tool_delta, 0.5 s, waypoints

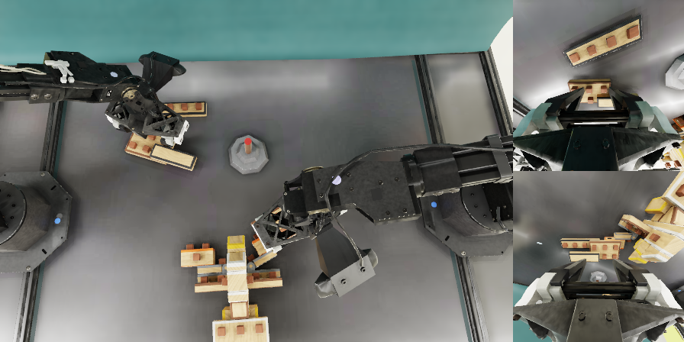R 74 576 87, 1 100 -1, -87 1 -49, 60. L -208 674 286, -2 100 -1, 95 1 -31, 55. Camera 704, 1 96 29, 100 -1 0

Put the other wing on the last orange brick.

R500500500500500500501 L499501501500500500445
